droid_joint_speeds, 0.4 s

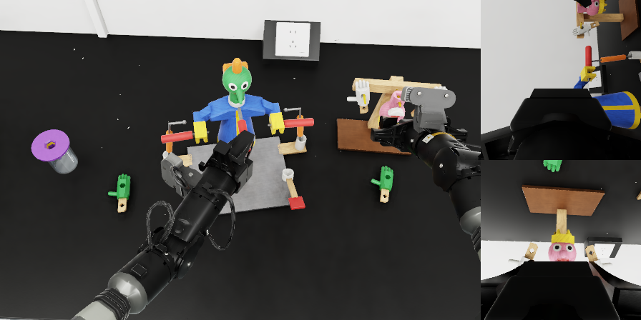R joints -4 117 -97 8 24 -11, 578 -339 168, 77 -5 -63, 5 100 -2, 70. L joints -34 116 -77 -6 -31 -86, 495 -30 241, 85 -52 -1, -1 1 -100, 13. Camera 135 -4 824, 49 -2 -87, -3 -100 1

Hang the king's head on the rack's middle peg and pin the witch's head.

[0.00, 0.00, 0.00, -0.01, 0.01, 0.01, 0.18, 0.02, 0.03, -0.06, 0.03, 0.04, -0.03, 1.00]
